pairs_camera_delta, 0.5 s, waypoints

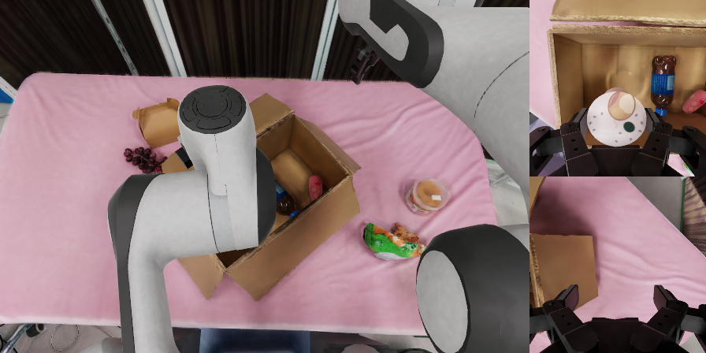R 232 -234 709, -1 35 94, 77 -59 23, 85. L -57 46 641, -1 36 93, 77 -60 24, 61. Camera 855, 1 -36 -93

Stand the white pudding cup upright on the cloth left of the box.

R: position x=+0 y=+0 z=+0 | L: position x=-61 y=-15 z=-33 rotation rx=-0.2 ry=+0.4 rz=+0.4 grip=-40
